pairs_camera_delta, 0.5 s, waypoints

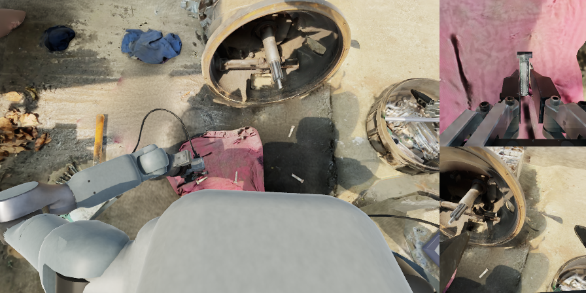R 502 -151 703, -28 -63 73, 94 -34 7, 101. L -69 105 1148, 46 20 86, 21 92 -33, 12. Camera 1187, 0 -22 -97

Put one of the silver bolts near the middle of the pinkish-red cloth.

L: position x=+94 y=-29 z=+7 rotation rx=-1.1 ry=+0.2 rz=+2.8 grip=-12
